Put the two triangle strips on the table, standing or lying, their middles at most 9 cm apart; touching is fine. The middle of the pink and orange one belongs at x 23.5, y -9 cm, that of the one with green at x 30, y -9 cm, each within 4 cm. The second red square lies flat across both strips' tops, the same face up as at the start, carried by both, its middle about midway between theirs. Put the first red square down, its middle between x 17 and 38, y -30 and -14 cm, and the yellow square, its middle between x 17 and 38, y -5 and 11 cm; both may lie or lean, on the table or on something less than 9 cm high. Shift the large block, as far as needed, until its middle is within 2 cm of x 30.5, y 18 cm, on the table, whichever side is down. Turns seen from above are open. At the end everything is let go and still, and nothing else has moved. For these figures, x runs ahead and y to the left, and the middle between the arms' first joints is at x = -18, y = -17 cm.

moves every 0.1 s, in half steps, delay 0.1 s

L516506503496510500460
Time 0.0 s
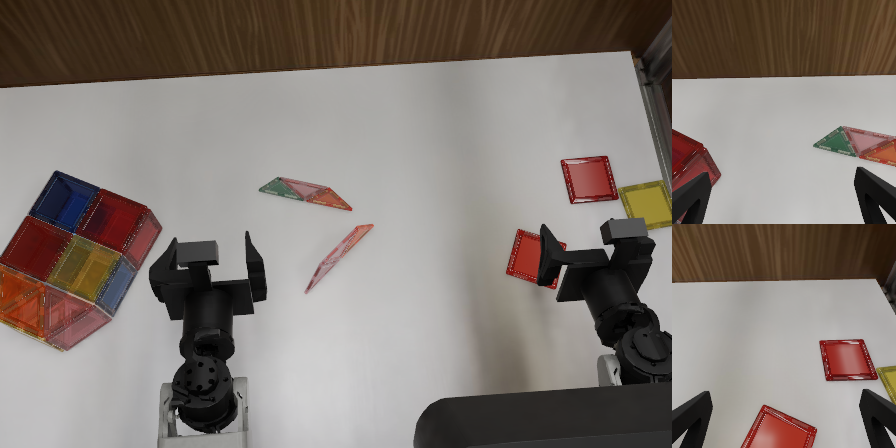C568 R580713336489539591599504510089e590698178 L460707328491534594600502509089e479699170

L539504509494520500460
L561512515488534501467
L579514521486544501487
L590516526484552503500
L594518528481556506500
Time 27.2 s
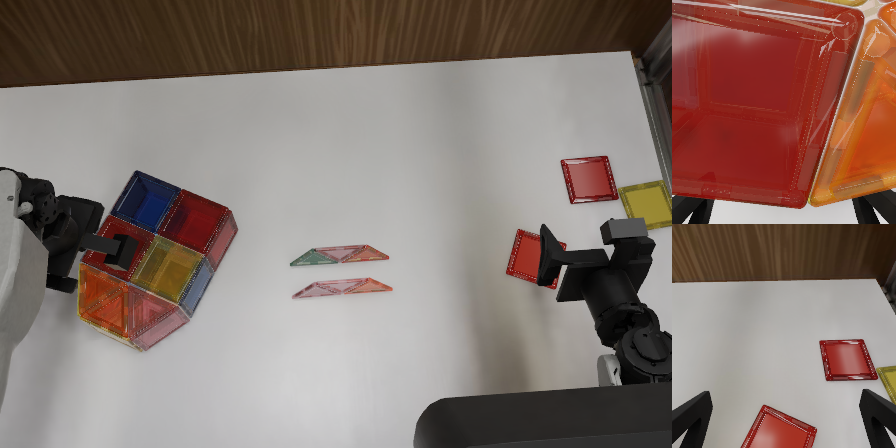C568 R580713336489539591599504510089e590698178 L408737330500600500476500403082e401675222

L482452503506502499500
L478432504512502499500e455450484
L472426502514500501500e450442478
L466432497512498505500
L478452496510498503500
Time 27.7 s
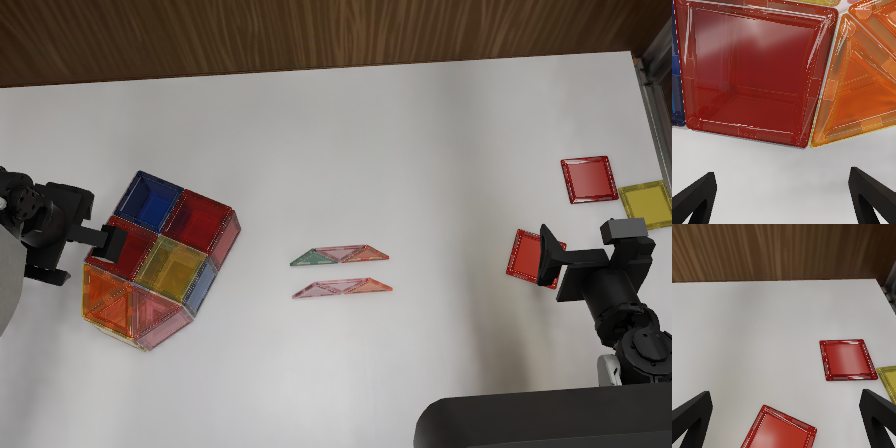C568 R580713336489539591599504510089e590698178 L408725331504600508476509403082e395669219

L492468497506500500500
L495488492e483478493
L490492497e486480497
L484490499
L484490503
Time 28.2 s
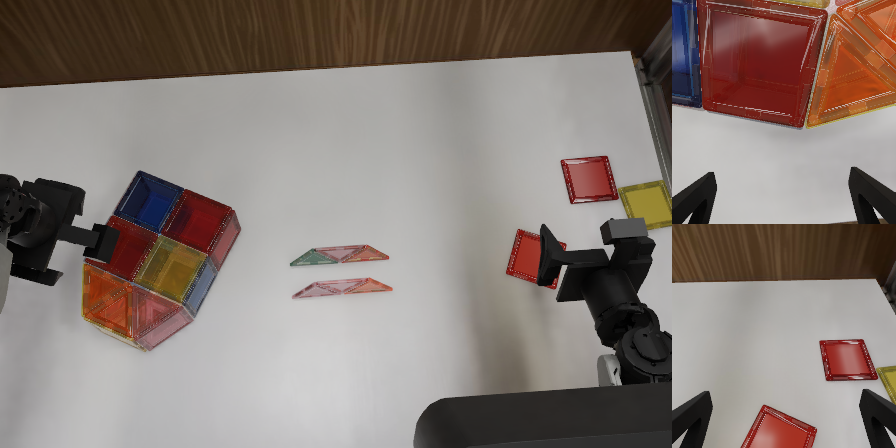C568 R580713336489539591599504510089e590698178 L409721330505599511476512404082e392665217

L486492501
L486492501
L488494501
L494496501
hold
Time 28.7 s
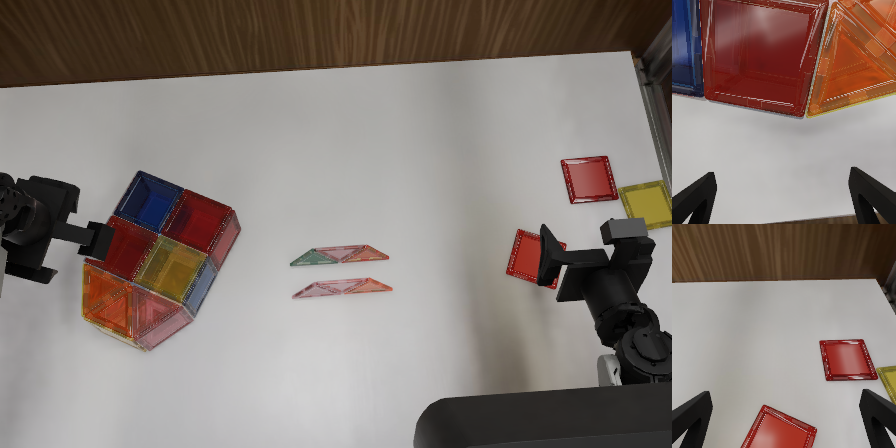C568 R580713336489539591599504510089e590699178 L407720331504599512476513404082e392664217

hold
R502506502498504502500e498502504
R503522508494512503500e493506513
R507542515485522507500e484512525
R498558520479530510500e475518540
R494568520473532510500e470520548
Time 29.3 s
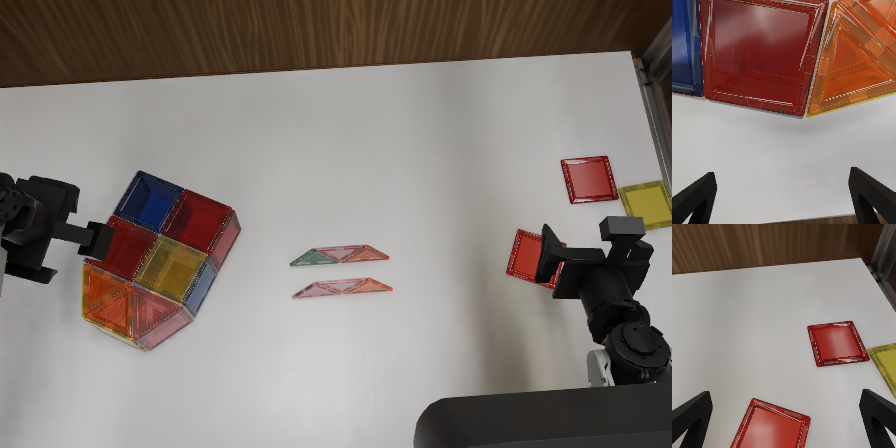C568 R583719337500546589600506497089e588700181 L407720331504599512476513404082e392664217

R485572513469530507500e470520552
R481568506470528504500e470516550
R476556502472522502500e472514544
R476542500476514500500e477510536
R484524501486508499500e486506523
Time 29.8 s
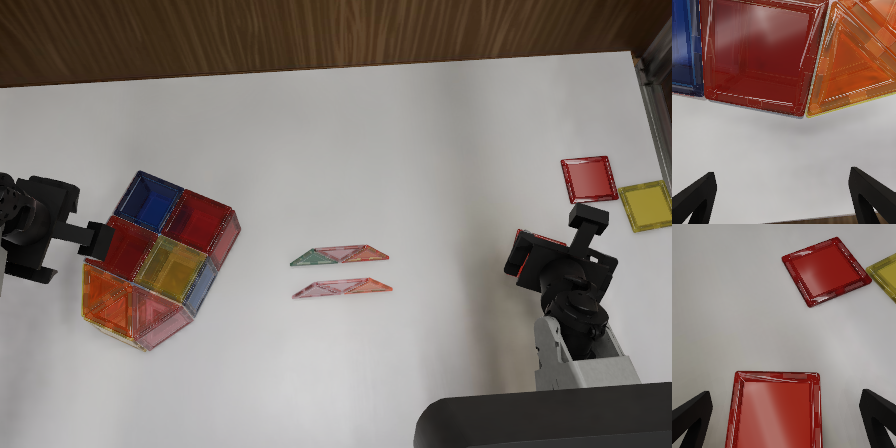C568 R580737338519568571595505470089e582703191 L407720331504599512476513404082e392664217

R494508503e493502509
hold
hold
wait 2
R498506498
R500512498
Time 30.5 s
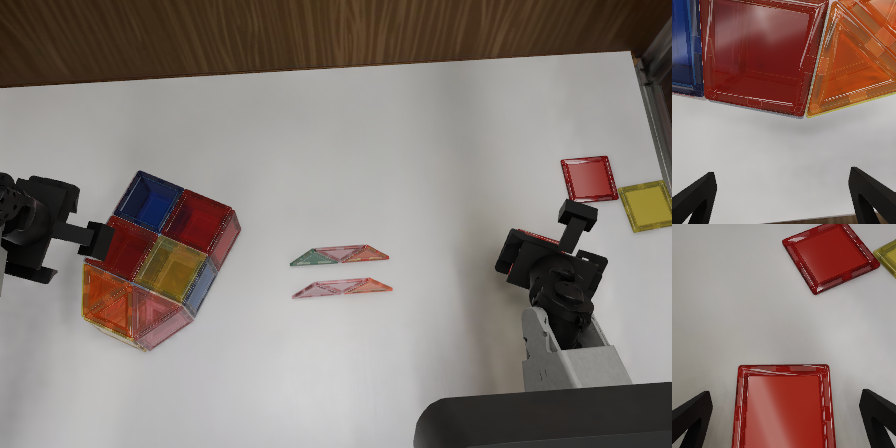C568 R578739338520571568595503468089e580704194 L407720331504599512476513404082e392664217

R500516500
R500518500e530502504
R500522502e536502505
R504526502
R512522505
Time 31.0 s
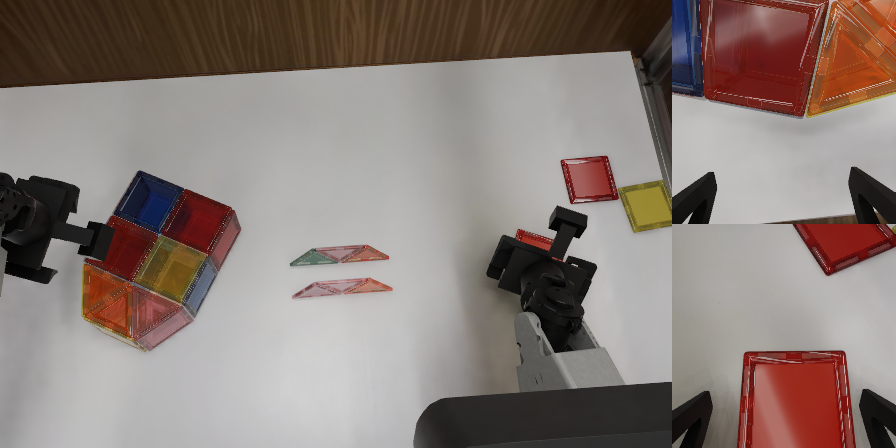C568 R576744338519572567595505468089e583704194 L407720331504599512476513404082e392664217

R504518504
R502512504
R504510502
R504506504e518500503
R502506502e518500503
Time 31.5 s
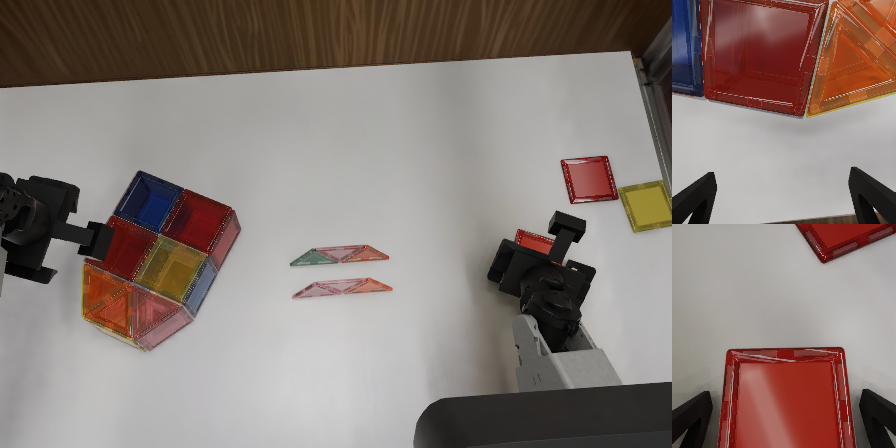C568 R577748338520571567594504467089e584705195 L407720331504599512476513404082e392664217

R504502504
R504502502
hold
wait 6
R500502500500498500475
R500502500500498500475
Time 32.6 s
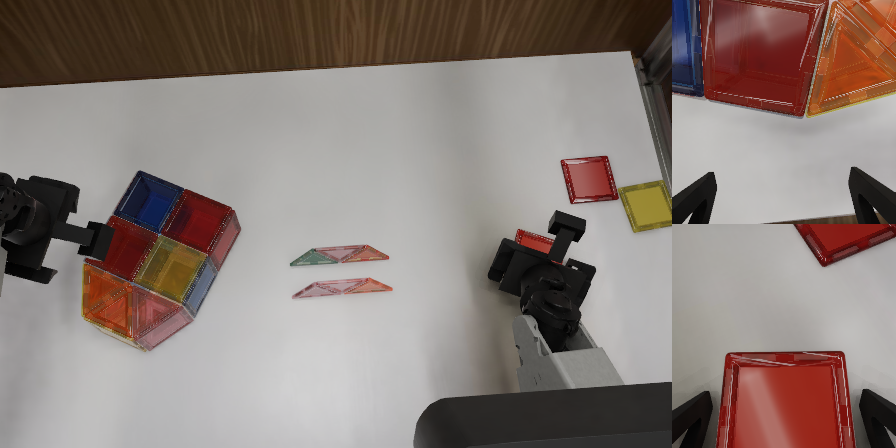C568 R578748338520571568595504468084e586705195 L407720331504599512476513404082e392664217

R500502498500500500486
R498500498500500500488
R500500498500500500488
R500500500500500500488
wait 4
R498478500
R498456498
R462440501502486500490
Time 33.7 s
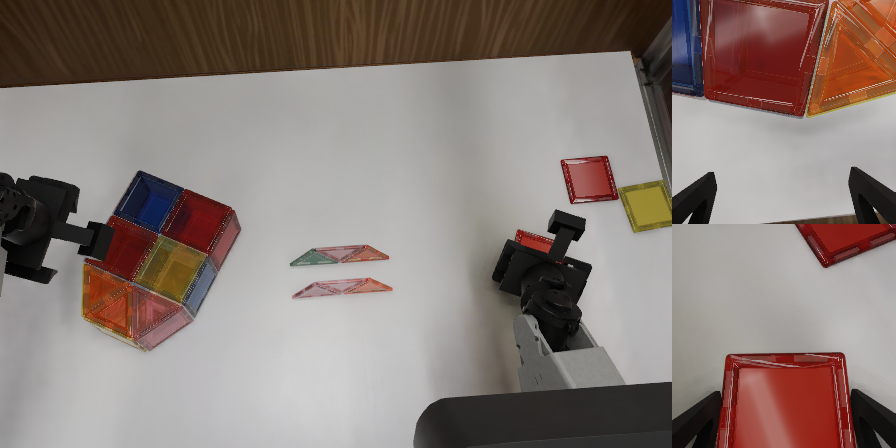C568 R578747338520571567595503469077e587705195 L407720331504599512476513404082e392664217

R424438502502474502490
R386460501502462502490
R379478506504460500490
R397496508504464498490
R415510509502468498490
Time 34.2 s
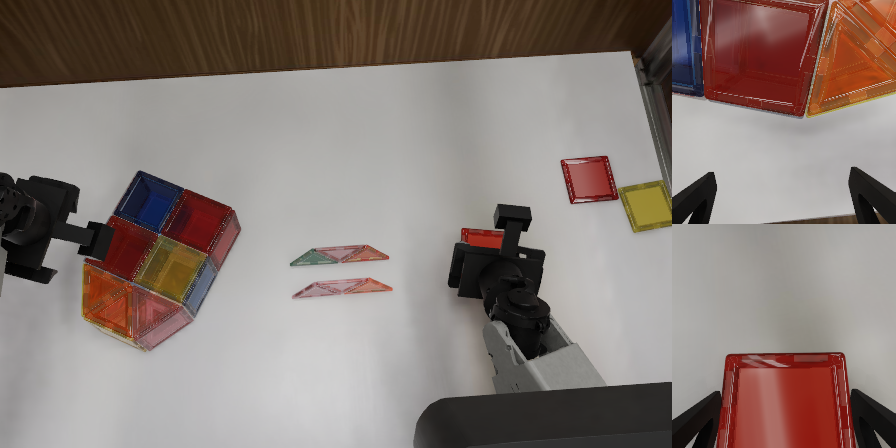C568 R553739337500571570600505495077e591705197 L407720331504599512476513404082e392664217

R449524508502480498490e539504535
R479530508502490498490e536502529
R501524508
R503518506
R498510504
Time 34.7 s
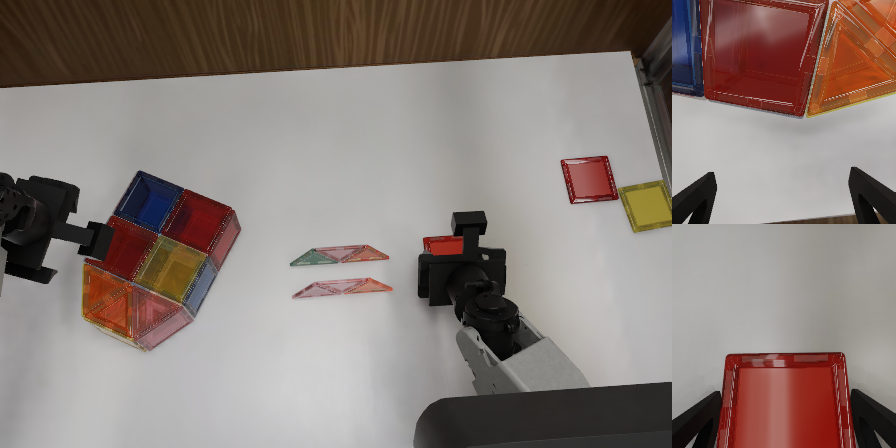C568 R544747337492572569600503508077e597706203 L407720331504599512476513404082e392664217

R498504504
R498498504e513500509
R500494504e513500509
R501494506
R500494504
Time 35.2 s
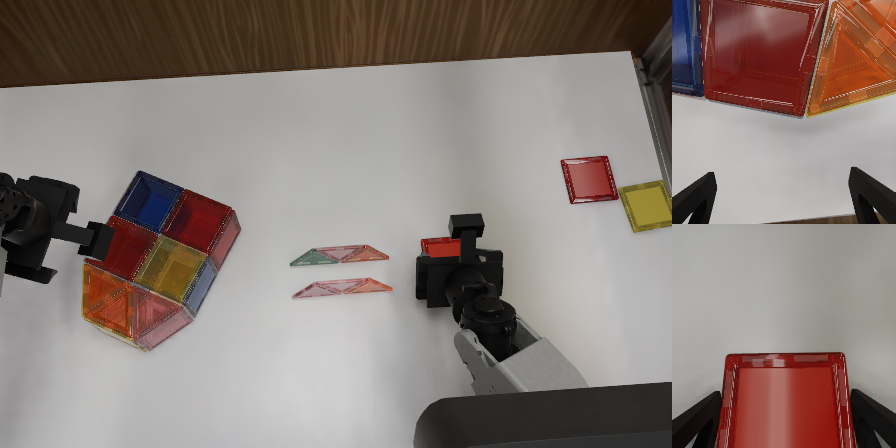C568 R543748337492571570600503509077e599706204 L407720331504599512476513404082e392664217

R500494504
R500494504
R500494504
R500496502
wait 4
R498498500500500500514
R500498500500500500514
R500500500500500500511
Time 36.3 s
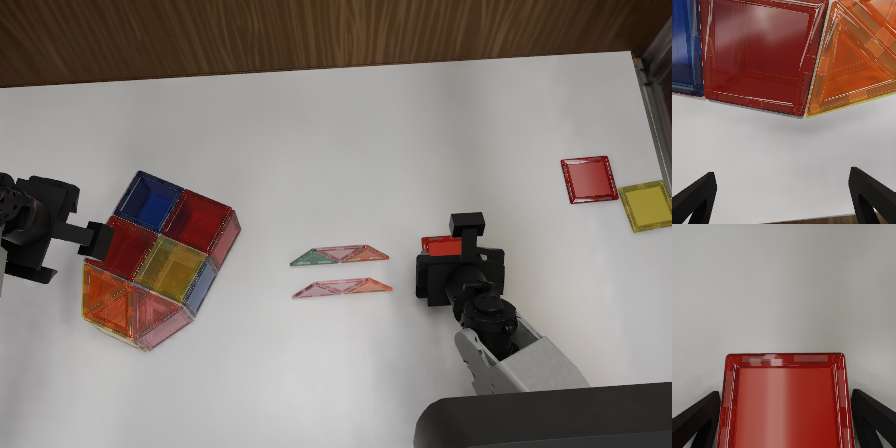C568 R543748338492571570600503509083e599706204 L407720331504599512476513404082e392664217

hold
hold
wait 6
R500480500
R500458500
R498450500
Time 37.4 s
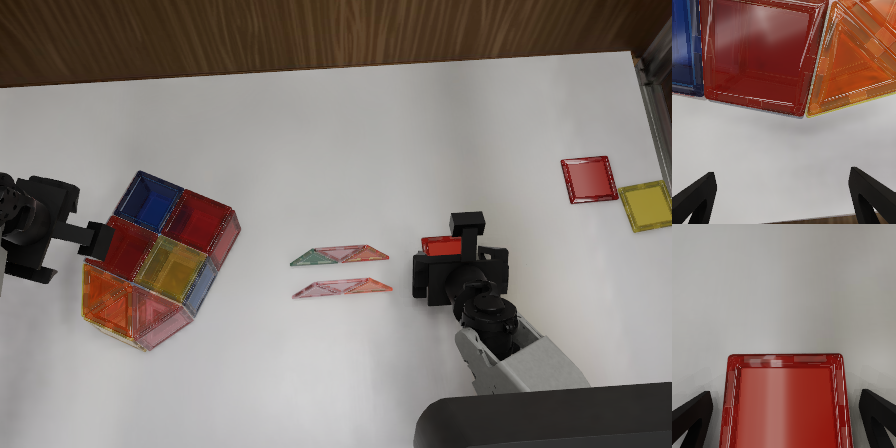C568 R543746338492571570600503509089e599706204 L407720331504599512476513404082e392664217

R500456500
R498478498e508500505
R496492500e509500507
hold
hold
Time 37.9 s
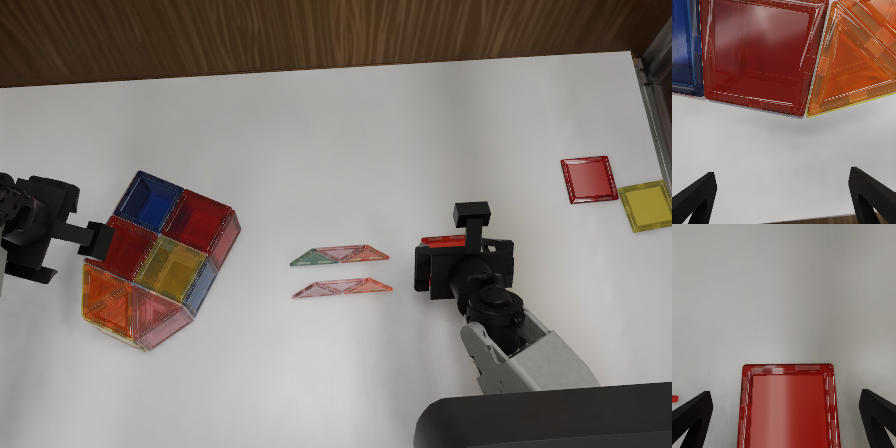C568 R543738338491571570600504508089e599706205 L407720331504599512476513404082e392664217

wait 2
R504500502e500500500
R509496513504500500500e498500502
R516490527506498500500e493502507
R528484544508498499500e489504513
R536476555510498497500e486504519
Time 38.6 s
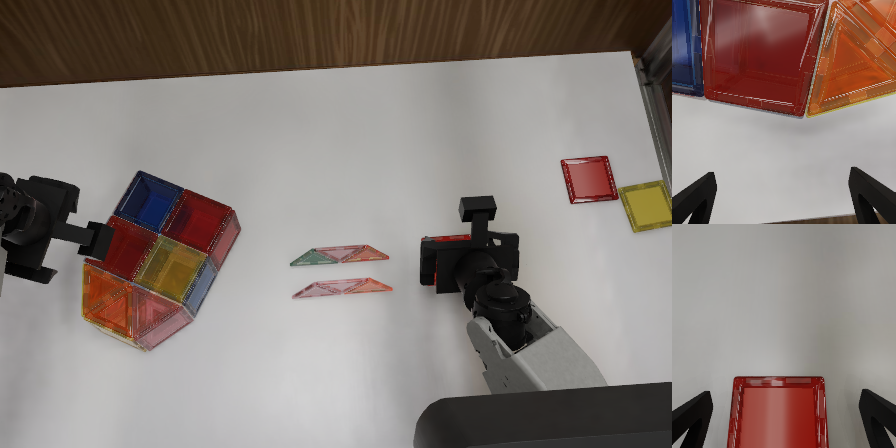C568 R546737342491569572599503510089e599706206 L407720331504599512476513404082e392664217

R537472561512496497500e482506523
R545472564512494497500e480506524
R557474565510496495500e478506526
R565476564508496495500e477506530
R567476562506494495500e475506532
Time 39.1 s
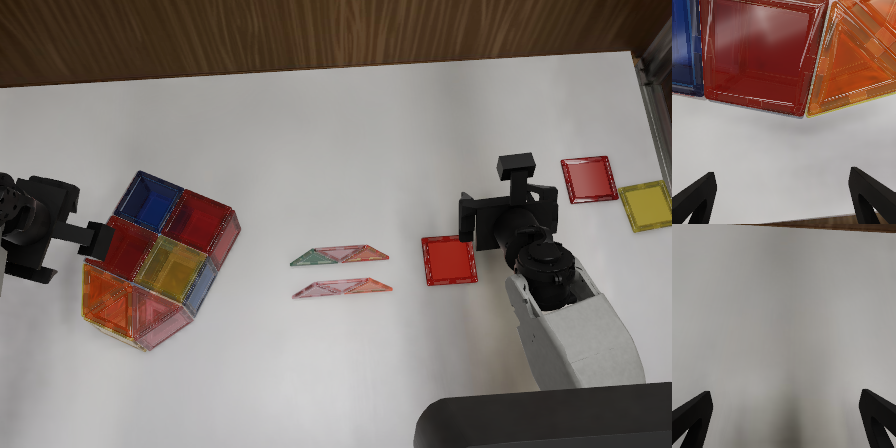C568 R560730358491561579599497514089e596707212 L407720331504599512476513404082e392664217

R576480556503494492500e473504534
R580486549501494492500e473504534
R583492541497496494500e473504534
R586500529492496495500e475502534
R585506519490496495500e475502532
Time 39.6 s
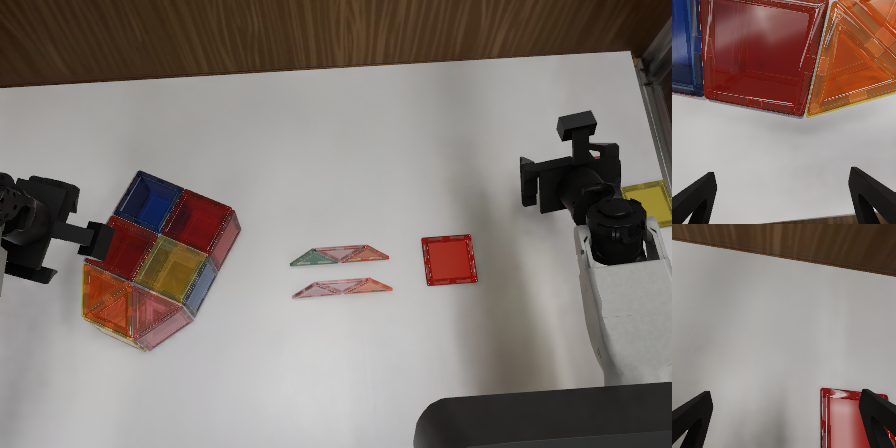C568 R582726370490561579597490520089e591708220 L407720331504599512476513404082e392664217

R586512509488498497500e475500532
R582518499484500499500e473500530
R577522490482500503500e475500530
R570524484482502504500e476498528
R564528477482502504500e478498524
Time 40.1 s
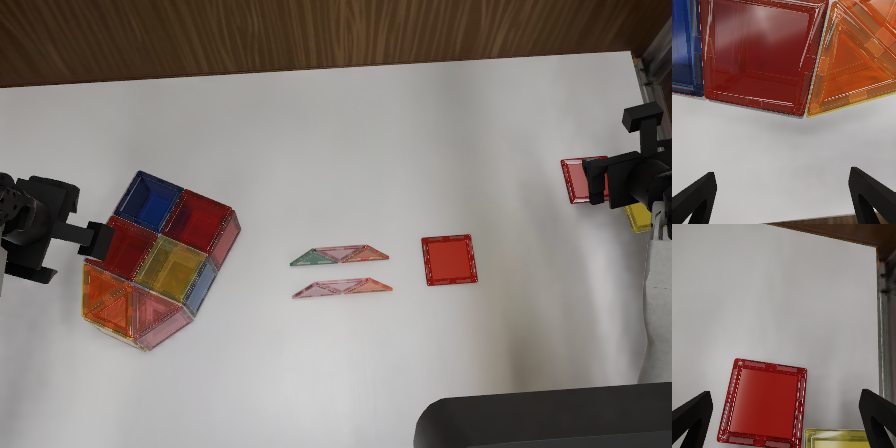C568 R606730370491571570597490523089e586708227 L407720331504599512476513404082e392664217

R556528473481502506500e480498522
R547528470483504509500e480498520
R539524471485504509500e482498519
R526522472485504509500e485498517
R520520478487504509500e487498513
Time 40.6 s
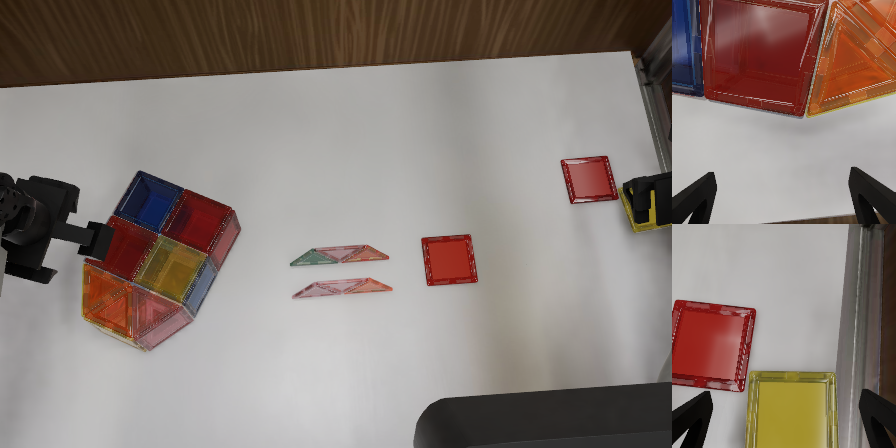C568 R621736363489580559598498522089e583708232 L407720331504599512476513404082e392664217

R511514485491502507500e489498511
R505510490496502504500e492498505
R496504496e494500501
R494504498
R496504498
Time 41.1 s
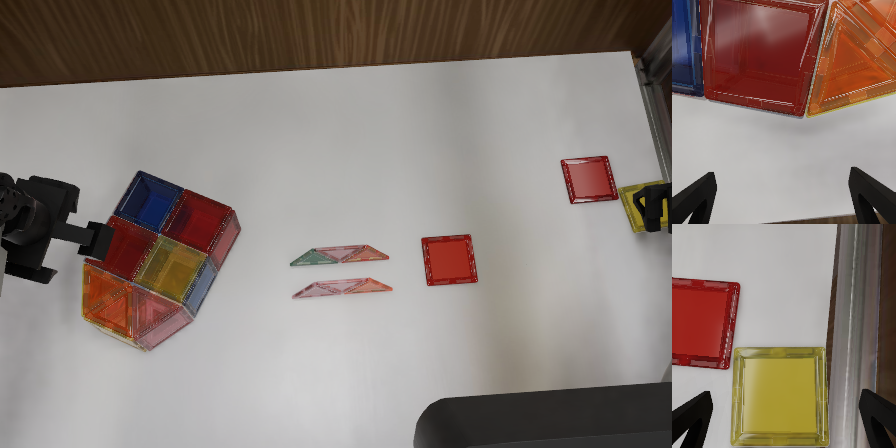C568 R624739360487583555598502520089e581708234 L407720331504599512476513404082e392664217

R496502498
R496502498
R496502498
R496502500
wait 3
R498504500
R498510502500498500500
R496516502
R496520502
R498518504
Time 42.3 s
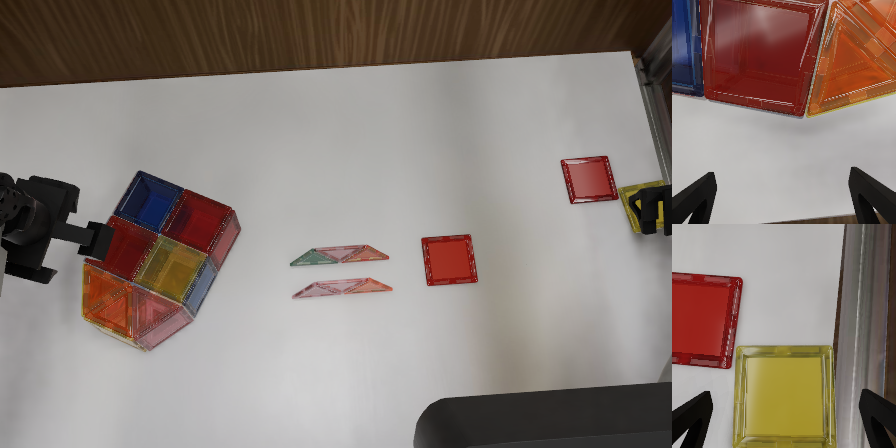C568 R623741359487583554598503520089e581708234 L407720331504599512476513404082e392664217

R496518504e483498511
R500514502e485498511
R498512504
R500510502
R500508502
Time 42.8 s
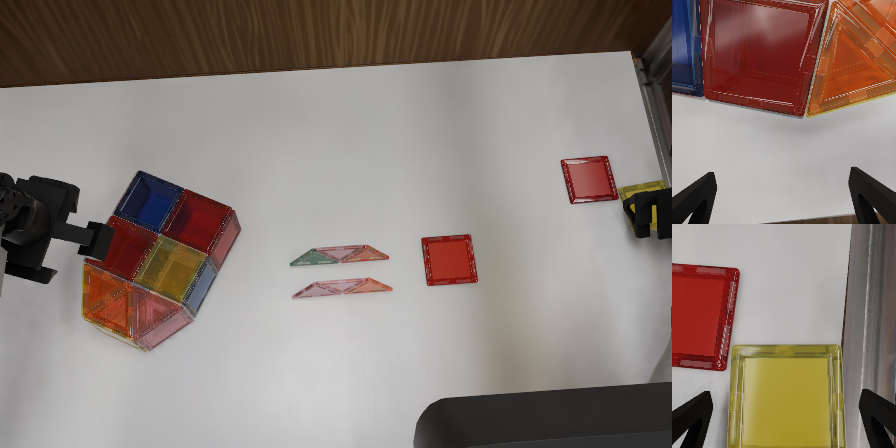C568 R622745360486583554598503520089e578707235 L407720331504599512476513404082e392664217

hold
hold
hold
hold
R500504502
R500508502
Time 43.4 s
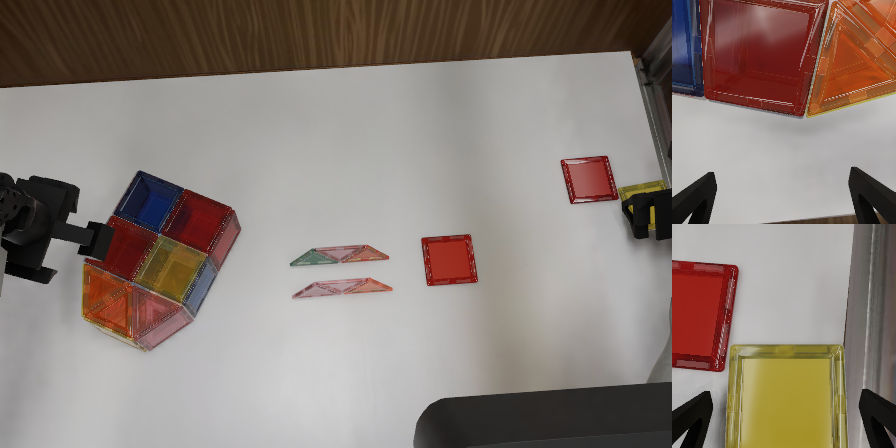C568 R623746360486583554598503520089e578707235 L407720331504599512476513404082e392664217

R500510500
R500512500
R500510500
R500508500
hold
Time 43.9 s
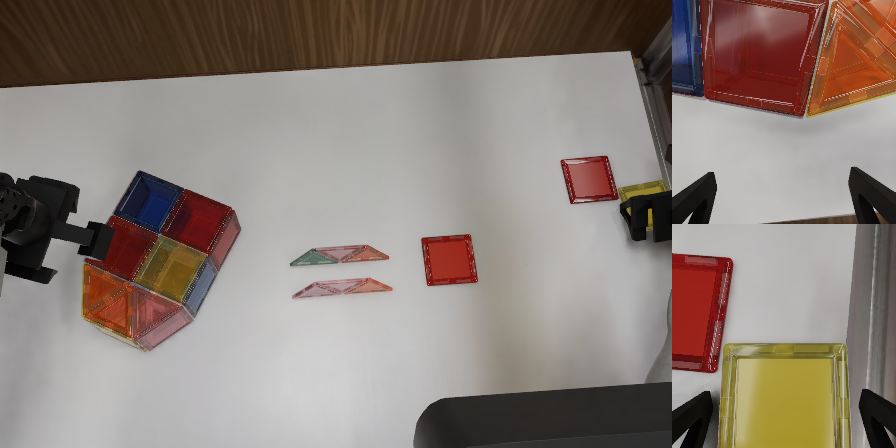C568 R623748360487583554598503520089e577707235 L407720331504599512476513404082e392664217

hold
hold
hold
R500500500500498500475
R500500500500498500475
R502502500498500500486
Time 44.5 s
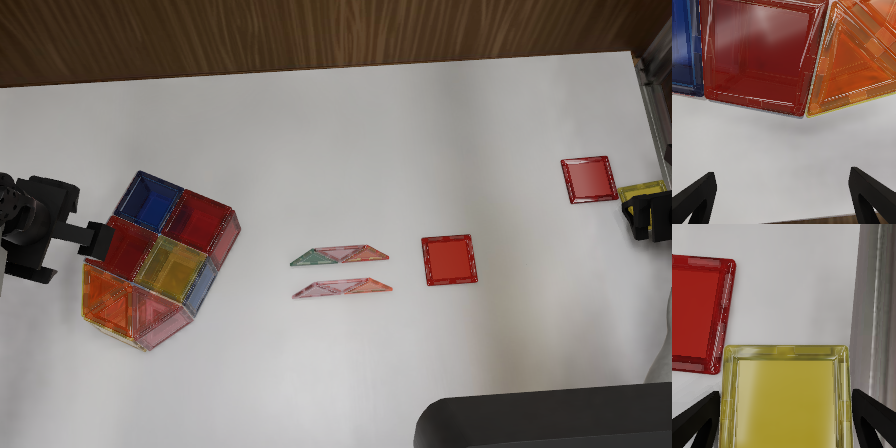C568 R622749360486583554598503521077e577707235 L407720331504599512476513404082e392664217

R502502500498500500488
R500500500500500500488
R500500498500500500488
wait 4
R500478500
R500458500
R502422500
R504400500
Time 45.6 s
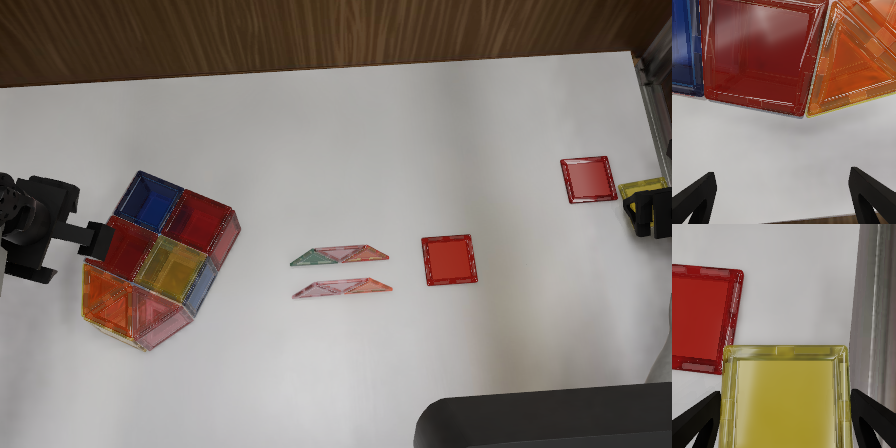C568 R621744360485583554598504521076e578707235 L407720331504599512476513404082e392664217

R479392490502490498490
R451394482502480498490e517502487
R414438467500470498490e488502473
R389476463502466498490
R363502455500460502490
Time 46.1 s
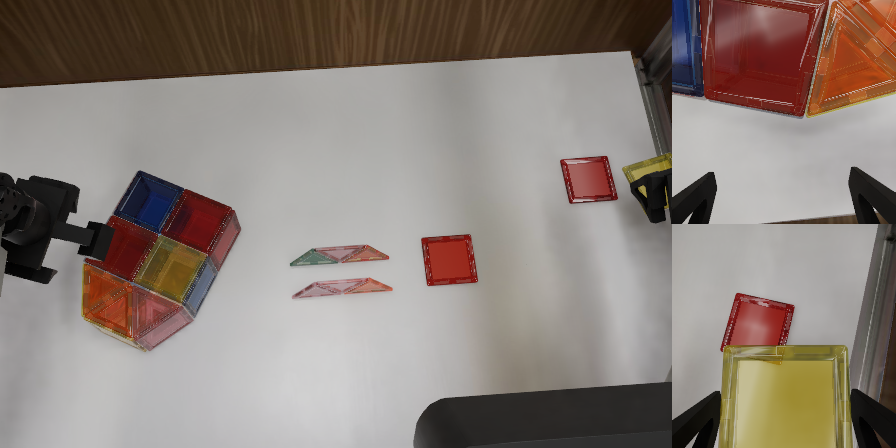C568 R610721357479583552593501536076e582708232 L407720331504599512476513404082e392664217

R372508447498462502490
R384504450500464500490e484500455
R383500454500464500490e485500461
R377500456500462500490
R375500456500462500490
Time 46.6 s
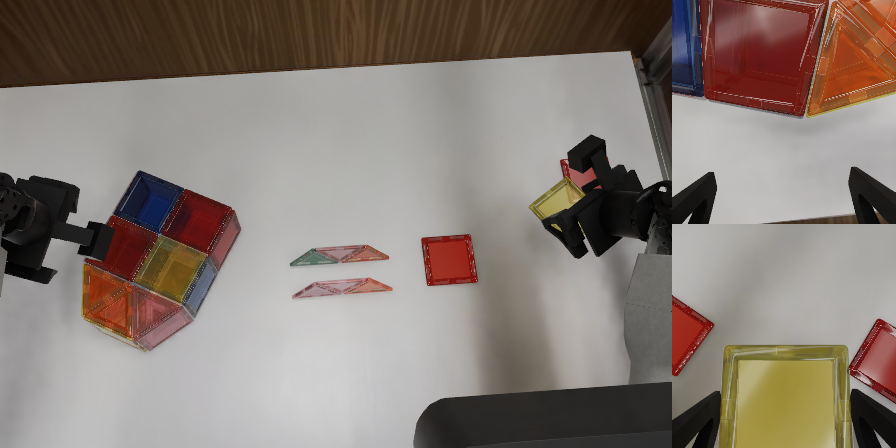C568 R576722345462583541576503565076e579708221 L407720331504599512476513404082e392664217

R381500456500462500490
R383500456500462500490
R383500456500462500490e525502492
R385500458500464498490e528502500
R389502459500464498490
